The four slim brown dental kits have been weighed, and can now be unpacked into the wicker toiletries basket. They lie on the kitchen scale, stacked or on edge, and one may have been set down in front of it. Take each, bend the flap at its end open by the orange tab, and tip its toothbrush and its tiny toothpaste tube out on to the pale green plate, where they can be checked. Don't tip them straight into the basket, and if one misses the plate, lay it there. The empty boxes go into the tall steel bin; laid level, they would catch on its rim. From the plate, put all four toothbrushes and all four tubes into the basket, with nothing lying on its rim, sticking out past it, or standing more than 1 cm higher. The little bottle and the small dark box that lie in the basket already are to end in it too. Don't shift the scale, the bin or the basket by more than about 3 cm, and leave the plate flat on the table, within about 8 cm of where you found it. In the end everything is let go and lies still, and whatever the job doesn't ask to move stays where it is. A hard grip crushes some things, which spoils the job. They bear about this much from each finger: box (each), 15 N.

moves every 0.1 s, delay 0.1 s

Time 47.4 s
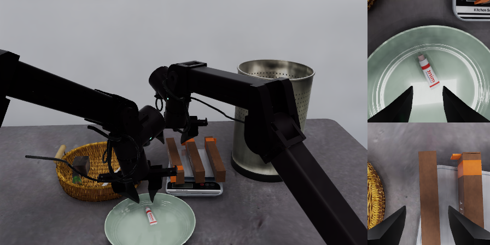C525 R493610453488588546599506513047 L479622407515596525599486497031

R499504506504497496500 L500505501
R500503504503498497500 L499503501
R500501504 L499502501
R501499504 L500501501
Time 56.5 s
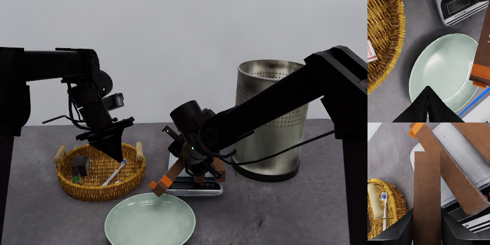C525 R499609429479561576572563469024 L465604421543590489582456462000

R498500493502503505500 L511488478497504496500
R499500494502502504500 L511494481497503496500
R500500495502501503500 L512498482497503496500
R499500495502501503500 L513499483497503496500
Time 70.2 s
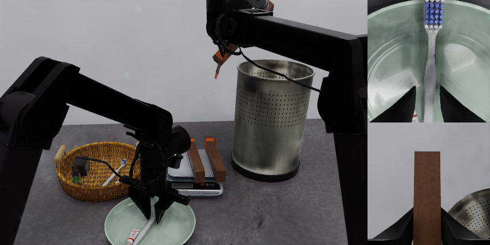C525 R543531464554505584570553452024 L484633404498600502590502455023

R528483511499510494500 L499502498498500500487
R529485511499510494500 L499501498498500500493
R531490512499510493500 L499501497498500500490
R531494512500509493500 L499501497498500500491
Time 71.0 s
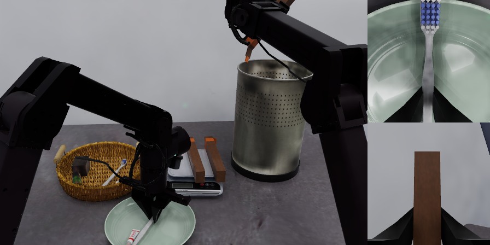C525 R563523473572495570563546438024 L484634403499600502590502456009

R515502507500504497500 L500488500
R509503506500502497500 L501485500
R505503505500501498500 L501485500
R505502504500501498500 L500488500
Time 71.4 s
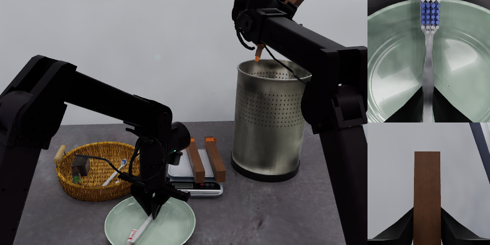C525 R569523476576492565561545435024 L484630403498600501590502456009

R504503504 L500489499
R502503504 L501492500
R502503504500500499500 L501491500
R502503505500500498500 L501490500
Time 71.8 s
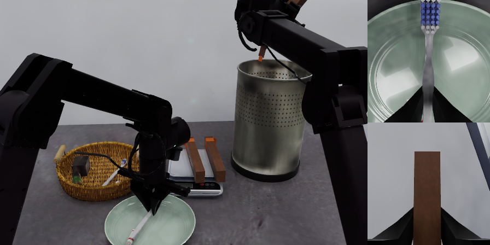C525 R571523476577491564560544434024 L483628403498600501590502456009

R502503505 L501490499
R500503504 L501493500
R498504504 L501496500
R498504504 L501497500
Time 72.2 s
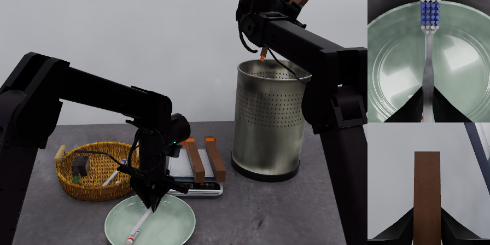C525 R573523477577490562560544433024 L483626403498600501590502456009

R498503503 L501497500
R498503503 L501497500
R498503503 L501497500
R499501502 L501498500
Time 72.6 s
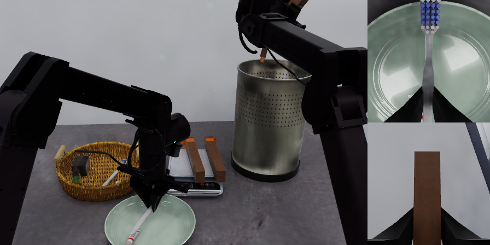C525 R572524477577490563561544433024 L483625403498600501590502456009

hold
hold
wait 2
R498505500499501500500 L499493501
R497510501498501500500 L498486502499500499491
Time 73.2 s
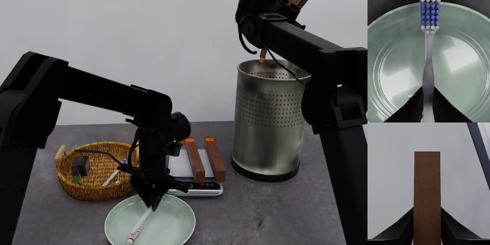C525 R572524477576490564561543434024 L484625403499600502590502456009

R494520501496501500500 L492479509498500499491
R492526501494501500500 L484476516497501499491
R492523500496501500500 L482480517
R493520498497501501500 L480487519497501500491
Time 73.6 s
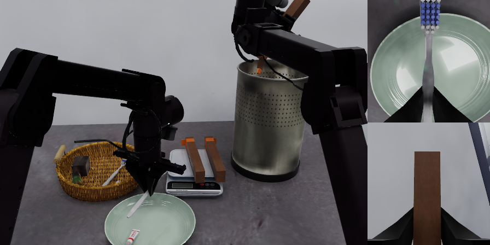C525 R570533479576493564562537431024 L481616408501600501590499456009

R493520498497501501500 L478491522497501500491
R492522498496501501500 L475492526497501499491
R495515498497501501500 L483496516
R495514498497501501500 L484500516
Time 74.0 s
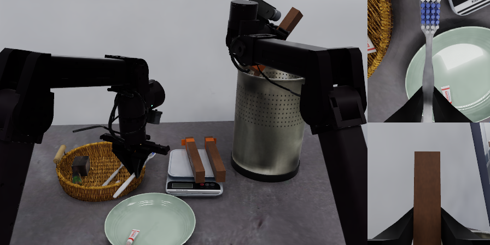C525 R567541479576497565562533429024 L472611417502600499590497457009

R495518499497501501500 L482501522
R493523500495501500500 L476500529
R494516499497501500500 L482501519
R496510499 L483504517
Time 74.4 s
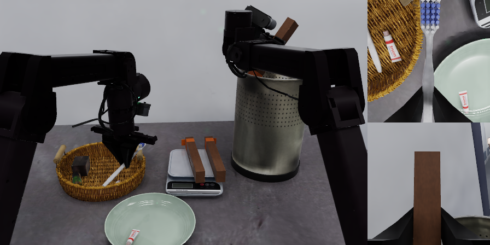C525 R565548479576500565562528427024 L465610426503600498590496457009

R498507498500501501500 L481506522
R498508498499501501500 L475508529
R498506499 L482506519
R498502499500501500523 L484509517
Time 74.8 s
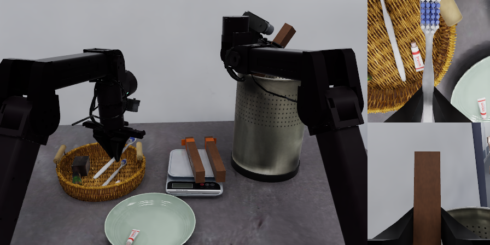C525 R564551479576501565562527427024 L458612434503600498590496457009

R499501498501501500523 L483512521500502501491
R500499498501501501514 L477516527
R500498498 L482512519
R500497497 L486518515500501502491
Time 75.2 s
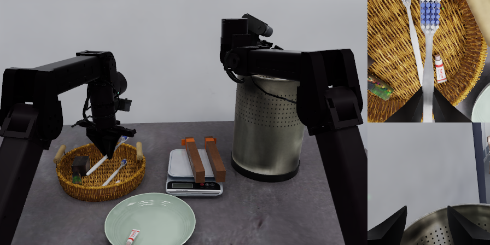C525 R564552479576502565562526426045 L451615443503600499590497456009

R500498498 L487525517
R500498499 L485530521501501502491
L487531515502500502491
L492531509502501502491
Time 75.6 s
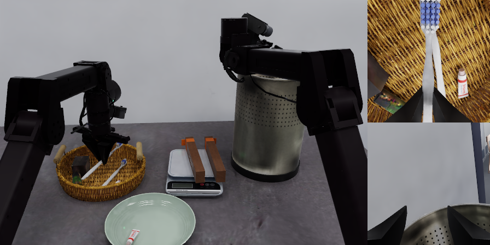C525 R564552479576502565562527426045 L446623448501600499590498456009

R497493497 L499525505
R494487495 L501519504
R483482490496496501500 L500514502
R475481486490491502500 L499511501
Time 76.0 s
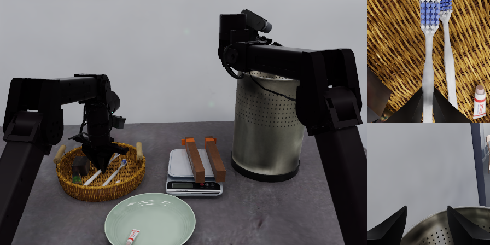C525 R562549478576502565562527426045 L445631449500600500590500456009

R482489490492492501500 L499507501
R479500490490491501500 L499505501500500501514
R473506490487490502500 L499505500500500501511
R472507490488490502500 L500505500500500501508
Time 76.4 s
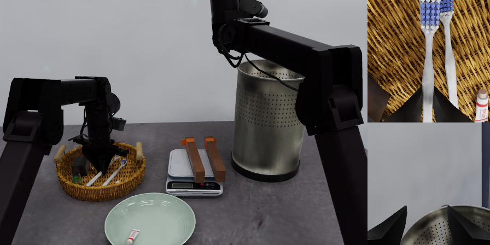C525 R554543472569511571569521430045 L445632449500600501590500455015

R471512488488490502500 L500505500
R471517487486490502500 L500504500
R475514489488492502500 L499503500
R475519488487491502500 L499499499
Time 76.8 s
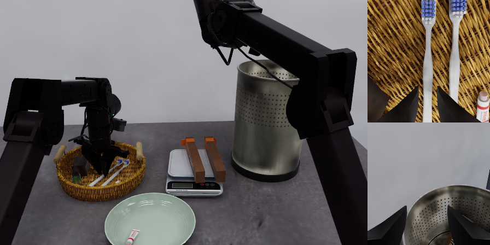C525 R543544466559523577577513437045 L445633450500600501589501455019

R475524487485490502500 L499494499
R479520489488491502500 L499493500
R479523488487491502500 L500483499
R478527487486491503500 L500474497
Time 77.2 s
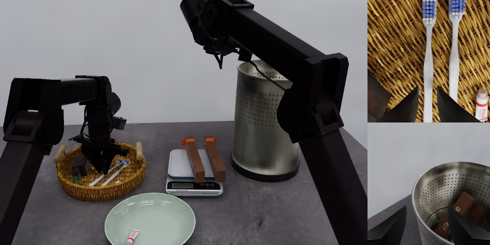C525 R535550461550537579583506445045 L445631450500600501589501455019

R482522489488493502500 L500479496
R483524490488492502500 L504478487
R484529489486491503500 L508474479
R487524490488492502500 L507477482
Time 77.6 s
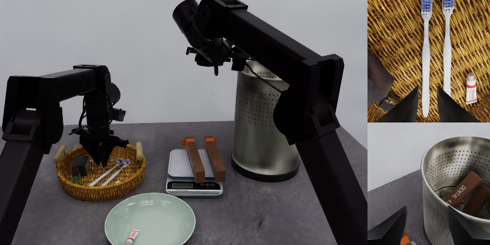C525 R529558456541550577588500453045 L445623447499600501590501456019

R488523490489493502500 L510482479500500499512
R489526490488492502500 L511487472499499499512
R489525490488492502500 L512487474500499499506
R490526491487492502500 L514488474
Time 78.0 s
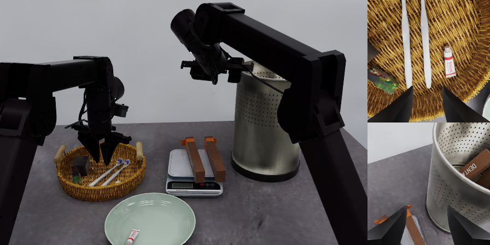C525 R525567451532562571592496462045 L449616438498600499590501456031

R491528490486491503500 L515491469
R493527491487492502500 L513492473
R495527492487492502500 L514493473
R496528492487492502500 L514495470
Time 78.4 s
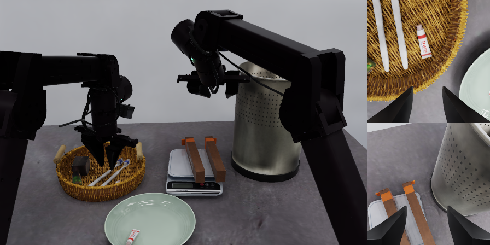C525 R522576447523574563596494472045 L455613427499600500589501455031

R497526493488493502500 L513496472
R498526493487493503500 L514496472
R498528493486492503500 L514498469
R499528493487492502500 L513498472
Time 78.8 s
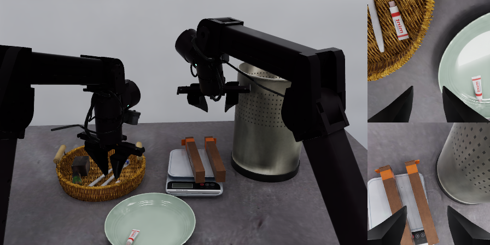C525 R521584445515584553598494482045 L460612415498600500589501455031

R499529494486492502500 L514500472
R499530494486492503500 L514502470
R500527494487493503500 L513502473
R501526495487493503500 L513505474501498499500
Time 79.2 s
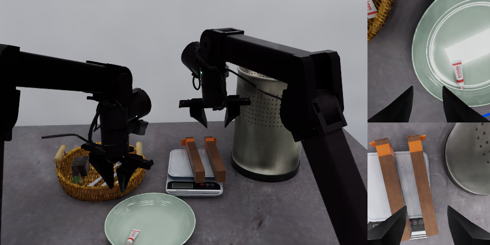C525 R521593442508592539599495491045 L465612404498600500589502455031

R501526495487492503500 L512508474
R501525495487493503500 L512508476
R500515497492495502500 L508504486
R500513497493496502500 L505506492
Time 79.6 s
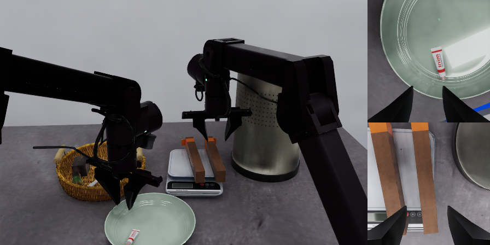C525 R522601441503597525600497500045 L470616394498600500590502456031

R500512498493496502500 L504509493
R502514498492496502500 L504510492
R502513498493496501500 L504508494
R501510498494497501500 L504505496
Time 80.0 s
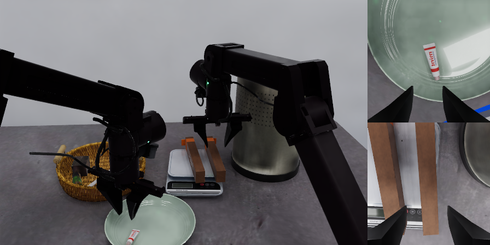C525 R522605441500599517600500504045 L471619391498600500590502456031

R500508498496497501500 L503504497
R501508498496498501500 L502504498
R501508499495498501500 L501505499
R501510499495498501500 L501506499
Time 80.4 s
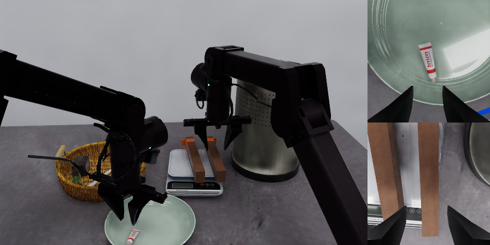C525 R522607441498599513600501507045 L472622390499600501590502457031

R501507498496498501500 L501505499
R500504498498499501500 L501502500
R501502498
R501502499
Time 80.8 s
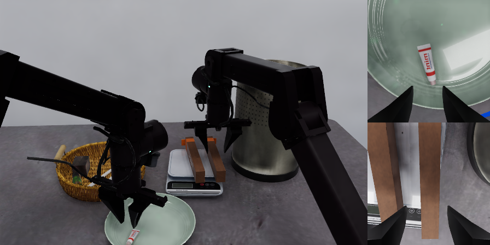C525 R522609440497599510600502508045 L472623389499600501590501457031

hold
hold
hold
hold
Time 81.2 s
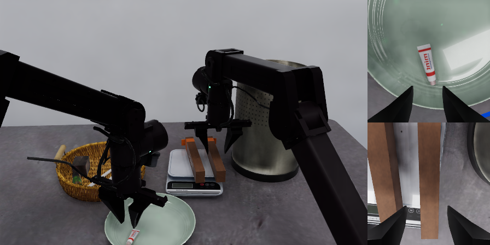C525 R522609440497600509600502508045 L472623389499600501590501457031

hold
R501506498499499500500 L500501500500498500500
R501511496 L500504499500496500500
R501517497 L500510499500491500500
R500520500 L500515499500487500500
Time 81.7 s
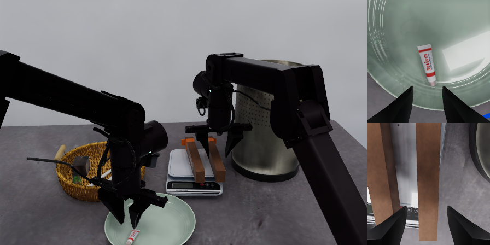C525 R523612439497600507600502509045 L472624389499600501592501460031

R499519503 L500516500500485500500
R499516503 L500516501500486500500
R499512503 L501515502500491500500
R499509502 L500515502500495500500
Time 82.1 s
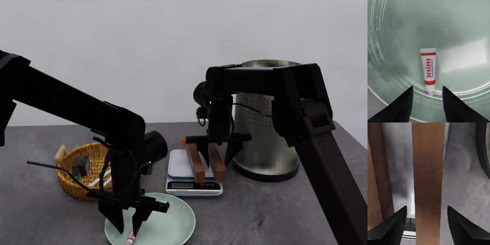C525 R523619439497600508600502509045 L472630389499600501597502475031

R499505502501499500495 L500512501
R500503501501499500495 L499509501
R500501500500500500490 L500506501
R500500500500500500490 L499505501
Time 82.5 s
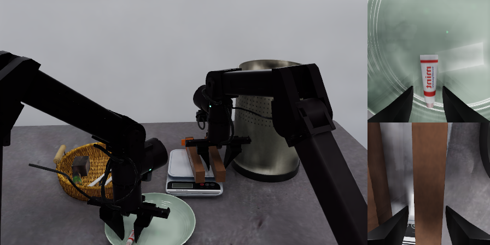C525 R523621439497600508599503510040 L472634389499600501597501478031

R500499500500500500490 L499504500500500501469
R500499500500500500490 L499503500500500501469
R500499500500500500490 L499503500500500500483
R500499500500500500490 L499502500500500500491
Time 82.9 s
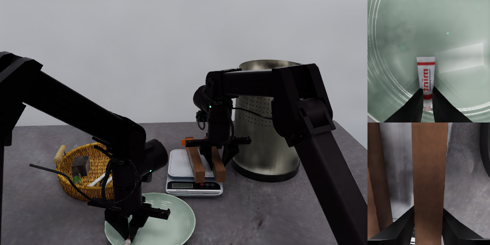C525 R523621439497600508599503510025 L472635389499600501597501478009

R500499500500500500490 L499502500500500500491
R500499500500500500495 L499502500500500501491
R500500500500500500495 L499498500
R500500501500500500495 L499494500
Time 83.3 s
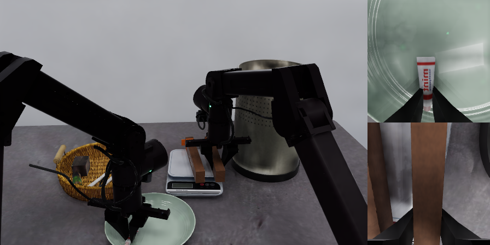C525 R523621439497600508599502510023 L472635389499600501597501478009

R500496501500500500505 L499484500
R500493500 L500476500
R500495499 L500480500
R500492499 L499488499
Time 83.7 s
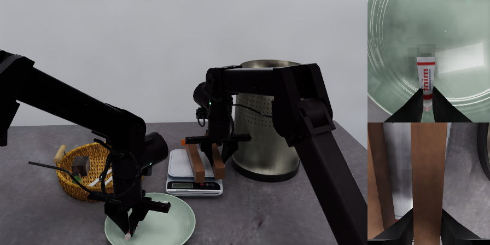C525 R523619439496600509599503510023 L472630390499600501597501478009

R500488499 L498492499
R500488499 L499492501
R501491498 L500492501
R500495498 L500493501
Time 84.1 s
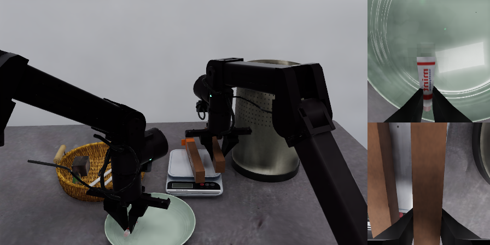C525 R523614440496600509599503510023 L472628389498600501597502478009

R500496498 L499495501
R500496499 L500496501
R500495499 L500496501
R500495499 L499496501
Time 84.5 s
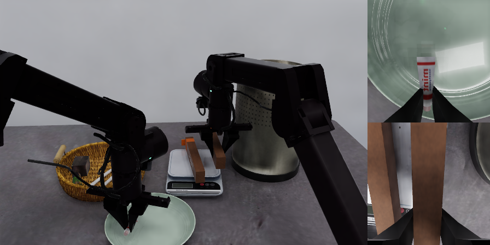C525 R523611440496600509599503510023 L472627389498600501597502478009

R500497499 L500497501
L500498501
R500502499
R500503499
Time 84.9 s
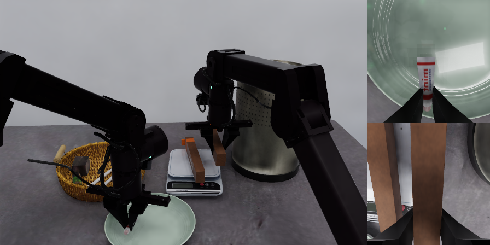C525 R523609440496600509599503510024 L472626389498600501597502478009

R499502499
R499502499
hold
hold
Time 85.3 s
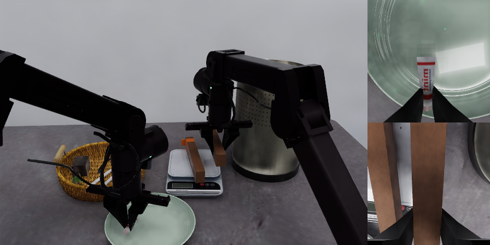C525 R523610440497600508599503510024 L472626389498600501597502478009

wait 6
R501500500502498500500 L499493501500500499491
R501499500504496500500 L498486503500500498491
R502495501508493499500 L494479513501500496491
R503493501511491499500 L491476520500501495491
R503494501511491499500 L490477521500501496491
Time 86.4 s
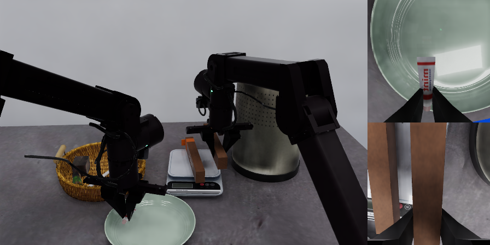C525 R523610438497599512599502516024 L470620393501600503598500479009

R503495502511491499500 L489483523500502497491
R504496501511490498500 L487487526499502497491
R504495501512489498500 L485489530499502498491
R502495502509492498500 L490493519
